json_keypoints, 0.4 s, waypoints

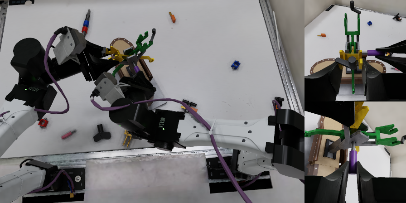R 265 1 208, 96 18 -21, 28 -66 70, 14. L 308 68 249, 37 -93 -6, -93 -37 -1, 35. Camera -30 -28 804, 33 -1 -94, -7 -100 -1
{"right": {"points": [149.4, -21.0, 232.6, 260.0, 11.8, 195.8, 269.4, -10.4, 219.4]}, "left": {"points": [263.4, 178.9, 256.2, 282.7, 57.6, 248.7, 333.4, 77.9, 249.0]}}

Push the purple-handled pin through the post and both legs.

{"right": {"points": [151.3, -22.4, 231.9, 264.0, 7.2, 201.6, 269.5, -6.3, 215.4]}, "left": {"points": [261.9, 178.2, 256.7, 271.1, 52.4, 248.9, 344.6, 82.9, 249.1]}}
